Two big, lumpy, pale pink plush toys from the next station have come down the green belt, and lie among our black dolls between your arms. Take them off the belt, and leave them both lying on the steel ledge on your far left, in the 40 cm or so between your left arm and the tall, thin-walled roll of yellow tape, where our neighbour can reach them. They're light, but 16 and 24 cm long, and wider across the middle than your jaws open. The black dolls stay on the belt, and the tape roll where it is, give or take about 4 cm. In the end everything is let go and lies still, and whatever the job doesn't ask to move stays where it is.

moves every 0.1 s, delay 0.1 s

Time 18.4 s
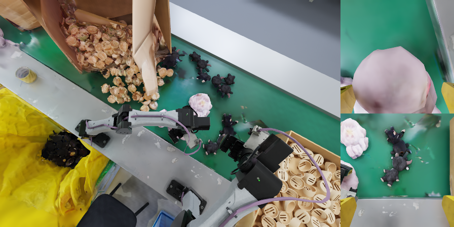C573 R566655267521589540587501450094 L517715292502600496418499442095

L503511499
L503509499
L503509499
L502509499
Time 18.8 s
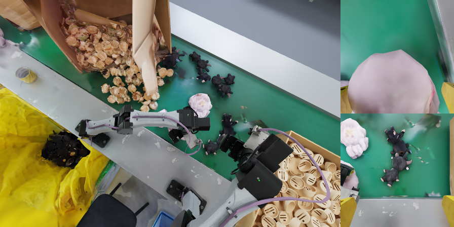C573 R566655267521589540587501450094 L518716292502600496418499442095

L502509500
L502509500
L501507500
L501504500
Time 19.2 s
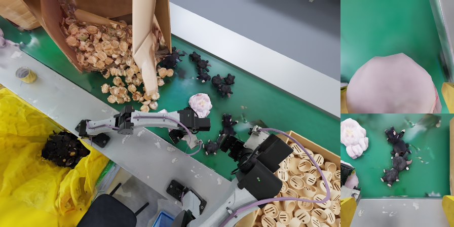C573 R566655267521589540587501450094 L518718292501600496419498442095

hold
hold
hold
L500500500500501500460
L500500500500501500460
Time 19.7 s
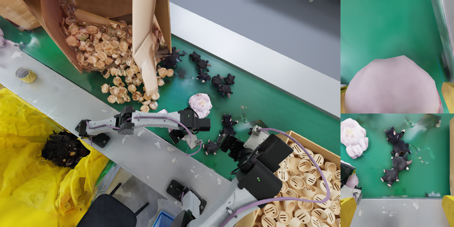C573 R566655267521589540587501450094 L518718292502600496419499441080

L499500500500501500460
L499500500500501500460
L499500500500500500460
L499500500500500500460
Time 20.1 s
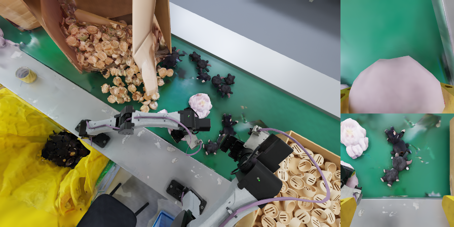C573 R566655267521589540587501450094 L519718292502600496419499441077

L498492500500500498490
L498484500500501496490
L492473500500500497490
L488462501500500497490
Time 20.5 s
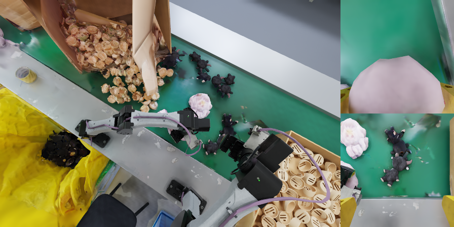C573 R566655267521589540587501450094 L518718292502600496419499442077

L486458501500500498490
L482456501500500500490
L485465501
L489474501
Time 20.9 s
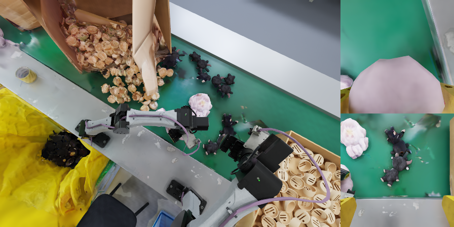C573 R566655267521589540587501450094 L515711292502600496419499442077

L493479501
L496479501
L497479501
L498479501
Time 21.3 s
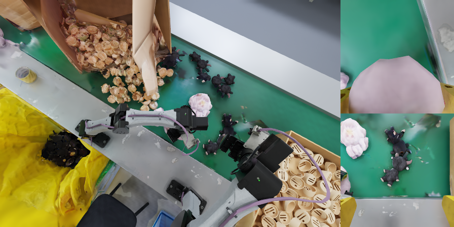C573 R566655267521589540587501450094 L513711292500600496419497442077

L499480501
L500484501
L499492501
hold
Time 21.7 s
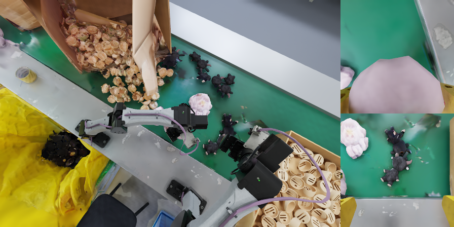C573 R566655267521589540587501450094 L513705292503600496419500442077

L499504500
L499505500
L499505500
L499505500
L499505500
L500505500
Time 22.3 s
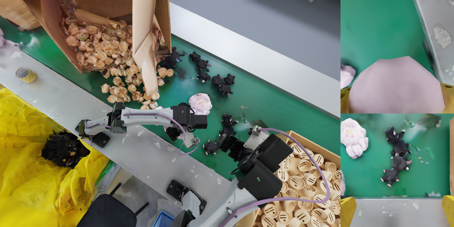C573 R566655267521589540587501450094 L513705292503600496419500442077

L500504500
L501503500
L501503500
L501502500
L501502500
L501502500
L501502500
L501502500
L501502500
L492499500500500502490
L483495500500500504490
L465489501501500507490
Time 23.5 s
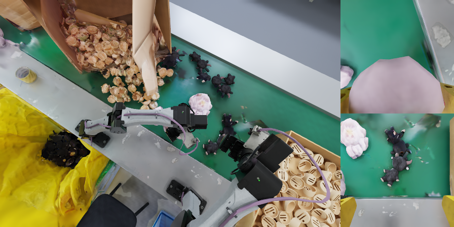C573 R566655267521589540587501450094 L509709292497600496419495442077

L452475503502500506490
L437464509503498506490
L430461515504497505490
L424470522505495506490
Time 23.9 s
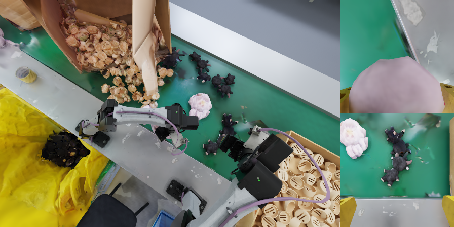C573 R566655267521589540587501450094 L492703293487599497420488442077

L421479529505493508490
R499505509498498502500 L420487536506490508490
R499510518496497503500 L421490539506488508490
R498518533493494506500 L420492541506485507490
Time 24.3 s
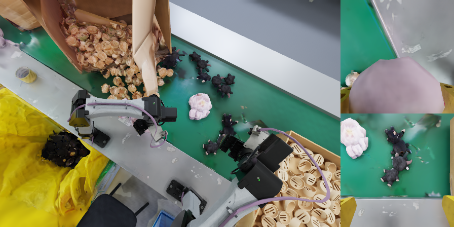C573 R566656269520590538587502451094 L465699303477597500427482434077

R496523545492493507500 L421493543506483506490
R494524552492493506500 L422495546506479506490
R492525554492493505500 L424495548506477505490
R491525555492494503500 L425495548506473505490
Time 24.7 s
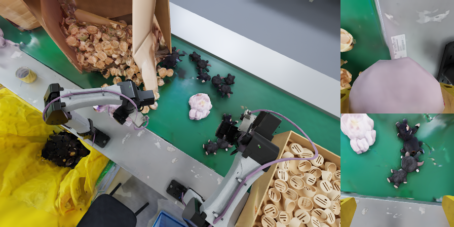C573 R563666284508595529592505461094 L440698317471596497447482417077

R490525555493494502500 L426494547507471505490
R489527554494495501500 L425493541506468505490
R488528552494495501500 L423494535506465506490
R487530552495495500500 L422495527505462507490
